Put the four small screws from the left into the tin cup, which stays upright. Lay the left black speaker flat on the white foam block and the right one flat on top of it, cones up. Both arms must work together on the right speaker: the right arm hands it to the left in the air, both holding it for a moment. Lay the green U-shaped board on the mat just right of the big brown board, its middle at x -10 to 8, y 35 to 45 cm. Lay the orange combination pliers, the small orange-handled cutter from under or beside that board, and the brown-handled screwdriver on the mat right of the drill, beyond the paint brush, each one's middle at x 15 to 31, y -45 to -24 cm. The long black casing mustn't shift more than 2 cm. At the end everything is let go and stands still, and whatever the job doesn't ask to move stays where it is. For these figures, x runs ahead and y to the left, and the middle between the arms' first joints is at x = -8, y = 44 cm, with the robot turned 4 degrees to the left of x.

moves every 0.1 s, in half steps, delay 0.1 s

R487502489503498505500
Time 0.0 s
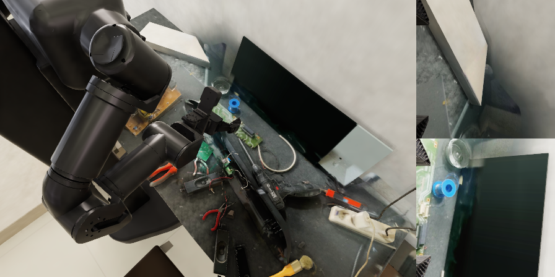C562 R519694381553556563578497437106e433625279 L441700465567559545554503416105e335628391

R474504480503494510500
R447514454504492523500e515438454
R425518440507490535500e518418445
R413530428500490547500
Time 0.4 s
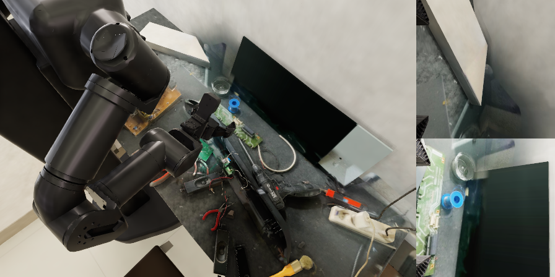C562 R511695376543558569580510441106e434618274 L441700465567559545554503416105e335628391

R411534425494494552500
R416530436487498552500
R418536444479500552500
R415532455472500547500e534502487
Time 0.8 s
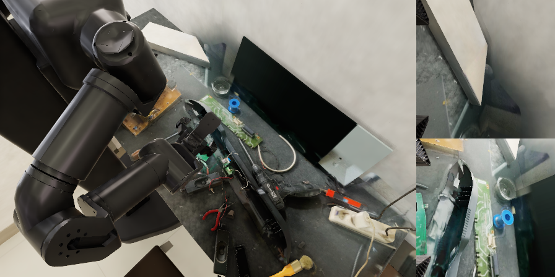C562 R491703363515574566572537441106e436607268 L441700465567559545554503416105e335628391

R414532458467498543500e534524494
R406524463465492535500
R404520464461490528500
R407508472465488519500
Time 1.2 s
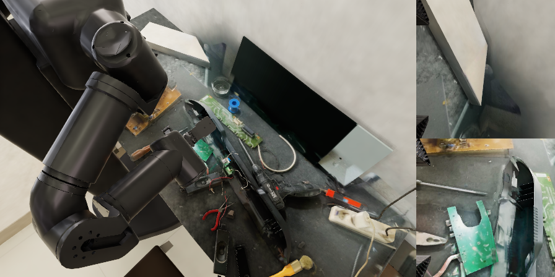C562 R471710352489589544561541432106e441611268 L441700465567559545554503416105e335628391

R418502479471488510500e497536518
R442498488481490507500e511514503
R458498492489492504500
R484502496494496501500
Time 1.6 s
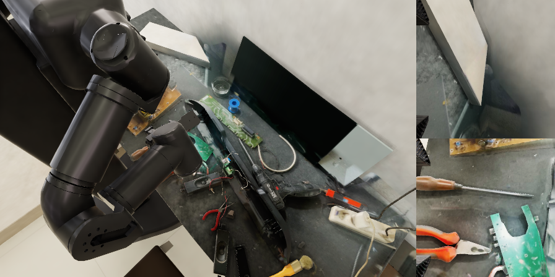C562 R457710347480595524563532429106e440617271 L441700465567559545554503416105e335628391

R492500502e507498496
Re510496494
hold
hold
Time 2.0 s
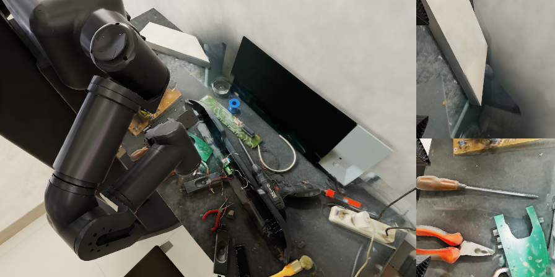C562 R455710347479595523564531429106e441618271 L441700465567559545554503416105e335628391

hold
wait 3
R491510505503502501460
R485522509503502501460
R458532523502504503460e500502500
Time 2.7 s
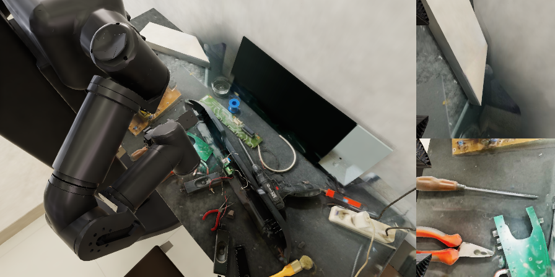C562 R455712348479595524563531429094e441618271 L441700465567559545554503416105e335628391

R437538539504506502464e489508509
R424530545498508501480
R422520549495512499489
R447510541495514496500
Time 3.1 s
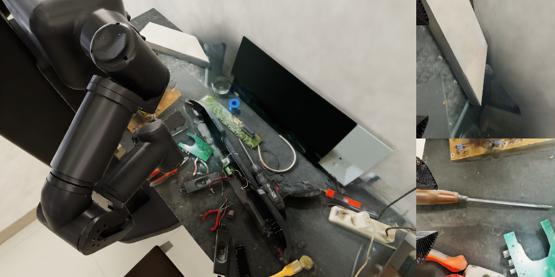C562 R444719354482596523560529425053e437619273 L441700465567559545554503416105e335628391

R466504525495512499500
R486502508495506499500e501504502
R496500505e515504494
hold
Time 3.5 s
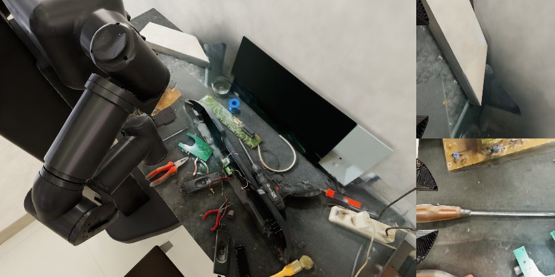C562 R438720358485597521555526420051e431620277 L441700465567559545554503416105e335628391

hold
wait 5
R498512501
R495522503
R491540505
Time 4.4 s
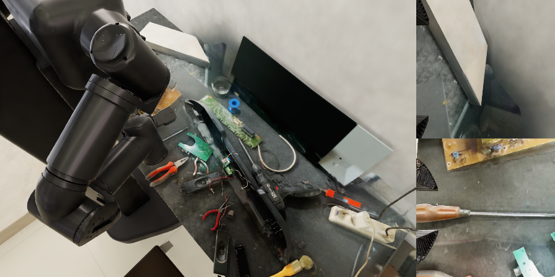C562 R438721358485597521555526421051e432621277 L441700465567559545554503416105e335628391

R489554509e524528505
R489556509e529530506
R491552508
R494536506
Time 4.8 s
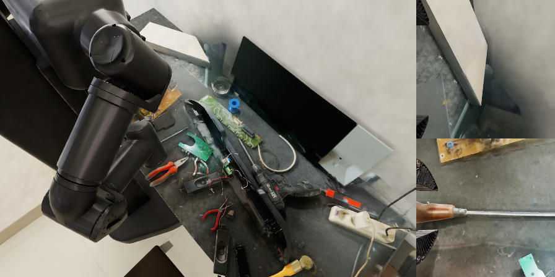C562 R436731360485597521555526421051e435625278 L441700465567559545554503416105e335628391

R498524504
R499510503502500499460
R501504502502500499460e510502497
R500500500501500502460
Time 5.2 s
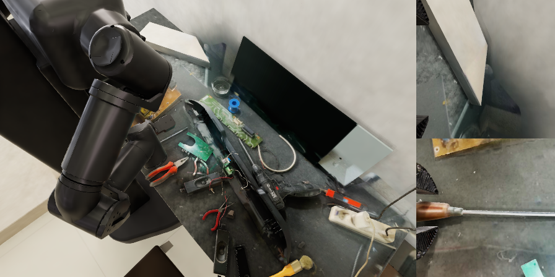C562 R436735360486597521555526421034e437628279 L441700465567559545554503416105e335628391

R497500499499500503473
R500500500500500500473
R500500500500500500473
hold
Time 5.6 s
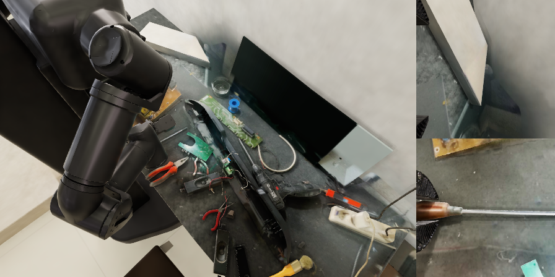C562 R436735360485597521555526421027e437627279 L441700465567559545554503416105e335628391

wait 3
R502482496499502498490
R505462492
R517430481500506493490
R530408468500510488490
R551402453498514485490
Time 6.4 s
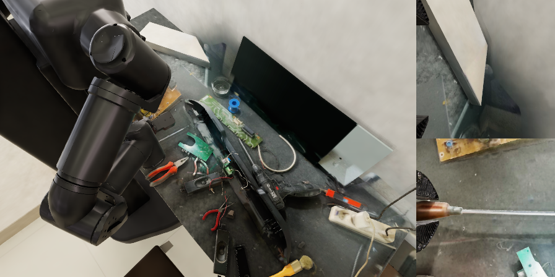C562 R438726358489597521554524419027e436621275 L441700465567559545554503416105e335628391

R570404445494518482490
R593426440493522481490
R606444444492524482490
R623470445490524483490
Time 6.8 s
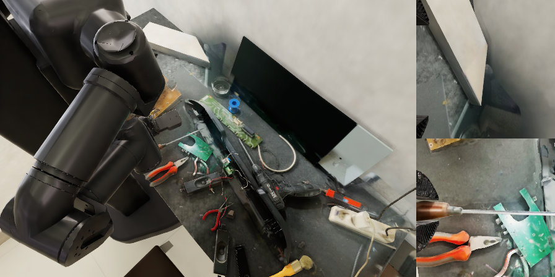C562 R453710347503598518544515412027e436603267 L441700465567559545554503416105e335628391

R634484455492526482490e513496495
R644492456493528481490e520516495
R643496459495528484490
R647494457495528487490
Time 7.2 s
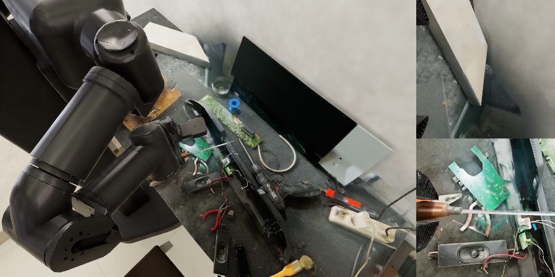C562 R478706339515598511527507404027e438602266 L441700465567559545554503416105e335628391

R648488459495528487490
R647482457495528487490
R644478456496528489490
R643472455496526489490
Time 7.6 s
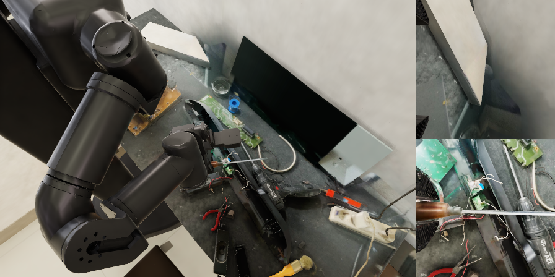C562 R505704330523597504507502400027e447609265 L441700465567559545554503416105e335628391

R641468451497526490490
R639466448499528491490
R640466445499530491490
R637474444499530491490
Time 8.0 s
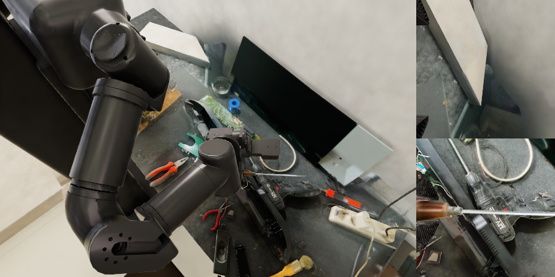C562 R531698321527596498488501401027e459613265 L441700465567559545554503416105e335628391

R635480445499530491490
R622496446498528492490
R610506451496526493490
R576512467495518496490
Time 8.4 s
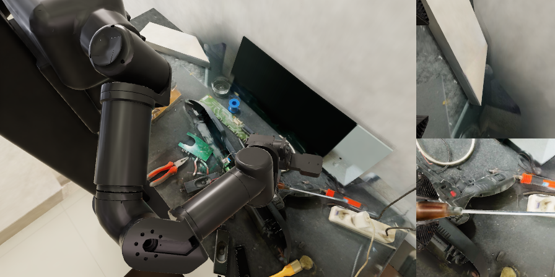C562 R557696310531595491468501405027e472615266 L441700465567559545554503416105e335628391

R551510479496512498490
R523506491499506498490
R510502497e508492498
Re505490497
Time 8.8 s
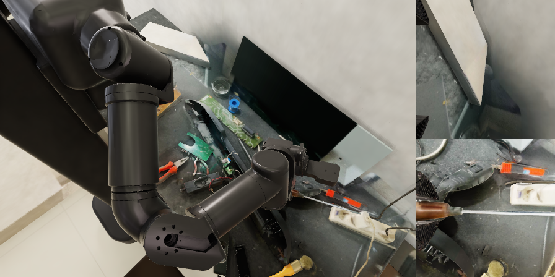C562 R565698306531594487461501408027e479616267 L441700465567559545554503416105e335628391

hold
hold
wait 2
R509498507505504504490
R519498512510508508490
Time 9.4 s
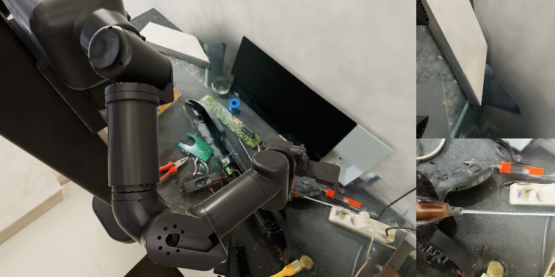C562 R565698307531594488460501408027e480615267 L441700465567559545554503416105e335628391

R538504513519516517490
R546514515528520523490
R552524502530520527490
R545534494529518529490
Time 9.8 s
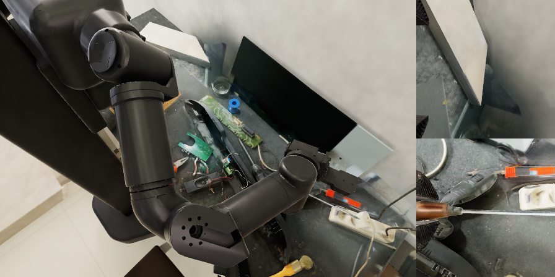C562 R571700311516599502450510414027e491614270 L441700465567559545554503416105e335628391

R540538477521514524490
R534538468517510520490
R532538460510504513490
R538538454
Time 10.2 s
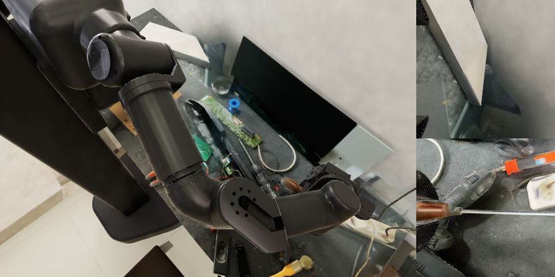C562 R578707308500598518442515420027e507610277 L441700465567559545554503416105e335628391

R544552457494500494490
R554564461490500487490
R548576476490502483490
R544582483489504481490
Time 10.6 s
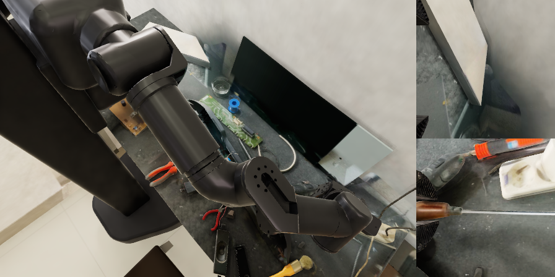C562 R587719299506599513443514419027e516615287 L441700465567559545554503416105e335628391

R524574490492502486490
R511560498495502491490
R505536501497502495490
R499522503
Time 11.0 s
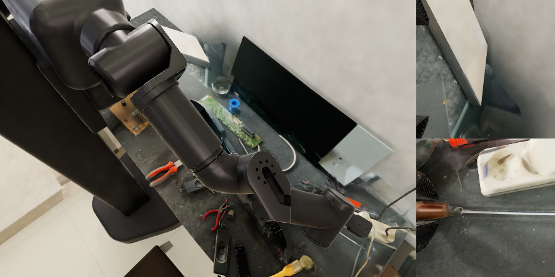C562 R592733297515599507444514419027e518621294 L441700465567559545554503416105e335628391

R502510499
R499504498
R497504499
R497504499
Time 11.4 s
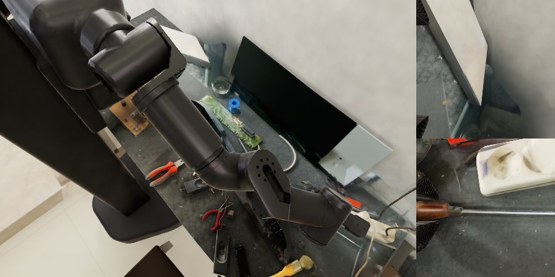C562 R592734297516599507443515419027e518623296 L441700465567559545554503416105e335628391

R497504499
R497504499
R497502499
R497502499
R497502499
R497502499
R497502499
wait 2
R497502499498500501514
R497502499498500501513
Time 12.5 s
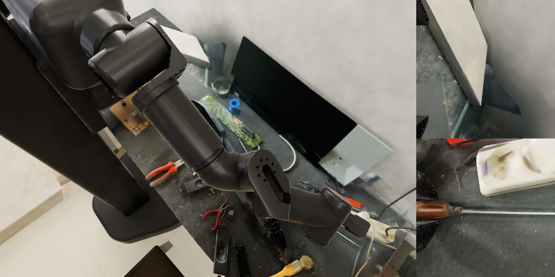C562 R592734297516599507443514419027e518623296 L441700465567559545554503416105e335628391

R498502501500500500512
R504498502502500499505
R504496502
R504496502
